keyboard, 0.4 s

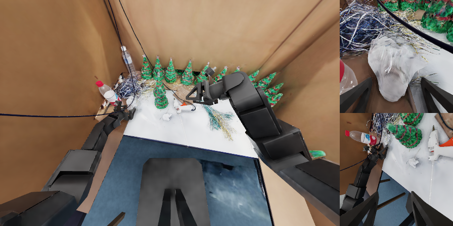R 97 334 262, -70 69 19, 71 67 19, 52. L -286 573 367, 31 42 85, 94 -1 -34, 77. Base. Camera 589, 0 87 50, 100 0 0

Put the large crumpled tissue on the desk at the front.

L> f1 w1 x13
